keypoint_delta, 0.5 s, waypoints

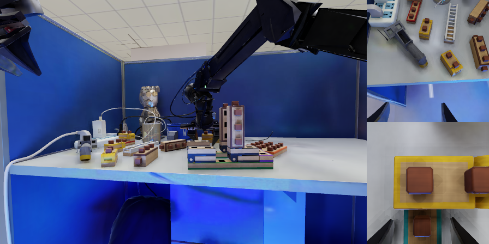R 79 108 618, 9 86 50, 98 1 -18, 50. L -296 -88 319, 17 64 75, 97 0 -23, 45. Camera 124, 0 4 100, 100 1 0

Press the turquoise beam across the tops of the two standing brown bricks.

R499501501532500495469499506 L500500500504500500495500501
